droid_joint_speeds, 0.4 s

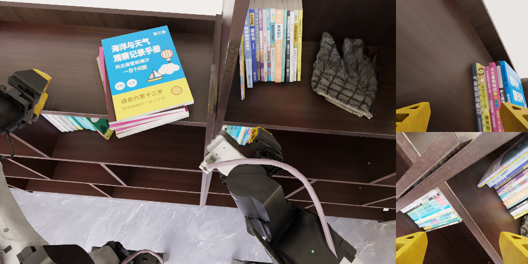R joints 50 58 63 -37 39 -32, 268 -63 420, 90 11 -41, 40 -56 73, 61. L joints 46 84 87 -42 55 -28, 353 388 448, 89 -25 -37, 18 -54 82, 60. Camera 58 18 904, 43 4 -90, 8 -100 0

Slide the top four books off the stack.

[0.24, 0.07, -0.23, 0.71, 0.05, -0.78, 0.37, -0.18, 0.10, -0.19, 0.87, 0.24, -1.06, 0.36]
